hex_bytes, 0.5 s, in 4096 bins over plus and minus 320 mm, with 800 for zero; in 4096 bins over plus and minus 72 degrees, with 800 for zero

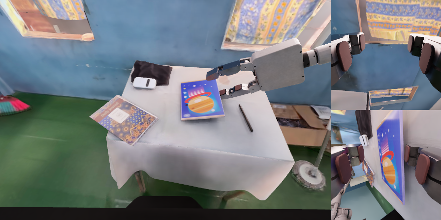R 206 435 499, -79 57 22, 55 82 -16, 101. L -831 395 597, 26 -17 95, -5 -98 -17, 102. Base. Head 0 50. Camera 503, 0 76 65, 100 0 0

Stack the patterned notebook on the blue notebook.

7FD87175B803800804008800800800800800800000800800800800800
